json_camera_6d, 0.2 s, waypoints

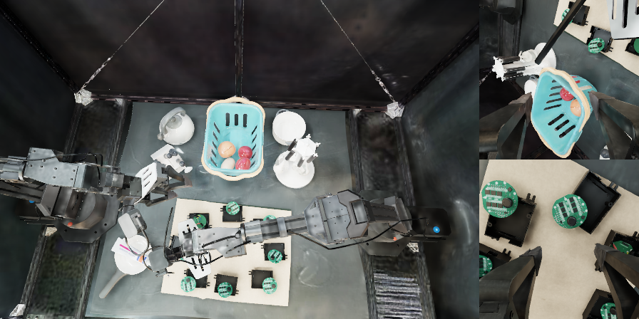R -134 265 834, -23 39 89, -37 -88 29, 54. L -142 72 694, 74 20 64, -65 47 60, 57. Camera 959, 1 -34 -94
{"right": {"position": [-0.134, 0.265, 0.834], "rotation": [-0.899, 0.268, -0.347, -0.374, -0.881, 0.290], "gripper": 0.054}, "left": {"position": [-0.142, 0.072, 0.694], "rotation": [0.179, 0.861, -0.475, -0.651, 0.466, 0.600], "gripper": 0.057}}

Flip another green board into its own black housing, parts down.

{"right": {"position": [-0.150, 0.265, 0.831], "rotation": [-0.901, 0.295, -0.319, -0.392, -0.868, 0.304], "gripper": 0.054}, "left": {"position": [-0.140, 0.064, 0.679], "rotation": [0.128, 0.881, -0.456, -0.575, 0.441, 0.689], "gripper": 0.057}}
